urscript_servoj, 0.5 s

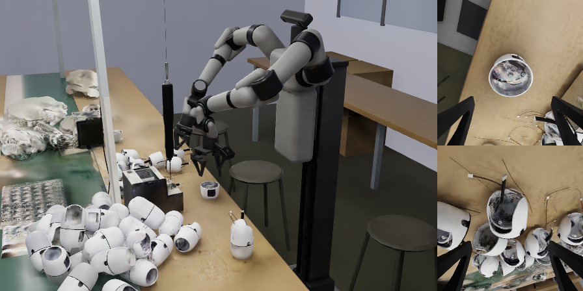R joints -49 80 -76 -116 -63 -10 -32, 374 -273 114, 39 4 -92, 37 91 20, 89. L joints -66 23 -84 -97 -104 -68 -12, 338 18 112, 1 0 -100, 92 40 1, 89. Camera 930 1692 857, -33 -88 -34, -94 35 0
servoj([-0.8482, 1.3899, -1.3286, -2.0191, -1.0931, -0.1801, -0.5590]) # right
rq_move(3) # right
servoj([-1.1443, 0.4035, -1.4691, -1.6936, -1.8151, -1.1841, -0.2037]) # left
rq_move(3) # left

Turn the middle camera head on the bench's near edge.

servoj([-0.8325, 1.3759, -1.3353, -2.0121, -1.1285, -0.1481, -0.5549]) # right
rq_move(0) # right
servoj([-1.1234, 0.3722, -1.4688, -1.6679, -1.8010, -1.1809, -0.2293]) # left
rq_move(0) # left
